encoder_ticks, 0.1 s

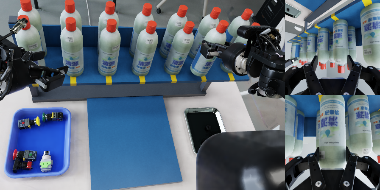R joints 136 -43 -25 95 -27 16 -44, 519 -163 489, 87 9 -49, -10 100 1, 58. L joints -143 79 44 -92 79 -30 -34, 428 284 481, 68 -54 -49, 62 78 0, 72. Camera -7 193 994, 54 -20 -82, -10 -98 17
3592,1559,1760,3124,1736,2233,1544,58,417,2945,2544,1000,2952,1702,1657,72

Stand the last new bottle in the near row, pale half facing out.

3642,1655,1636,3076,1816,2155,1544,44,417,2945,2544,1000,2952,1702,1657,73
